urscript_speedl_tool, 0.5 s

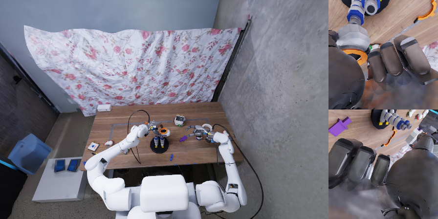R 204 1027 613, -86 48 -16, -7 -43 -90, 71, tips -54 -115 238, -55 -199 244, -20 -140 138, -1 -142 133, 16 -149 128. L -21 1071 639, 19 97 -17, 4 17 98, 53, tips -91 132 214, -92 201 219, -43 152 124, -25 150 119, -8 162 111. Camera 1284, 1 76 65, 100 -1 0

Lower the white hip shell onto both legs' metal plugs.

speedl(in_tool([0.001, 0.000, 0.001, 0.00, -0.01, 0.00]), a=5) # right
rq_move(56) # right
set_thumb([0.000, 0.000, 0.000]) # right
set_index([0.000, 0.000, 0.000]) # right
set_middle([0.000, 0.000, 0.000]) # right
set_ring([0.000, 0.000, 0.000]) # right
set_little([0.000, 0.000, 0.000]) # right
speedl(in_tool([0.067, 0.006, -0.003, -0.27, 0.26, -0.05]), a=5) # left
rq_move(226) # left
set_thumb([0.000, 0.000, 0.000]) # left
set_index([0.000, 0.000, 0.000]) # left
set_middle([0.000, 0.000, 0.000]) # left
set_ring([0.000, 0.000, 0.000]) # left
set_little([0.000, 0.000, 0.000]) # left
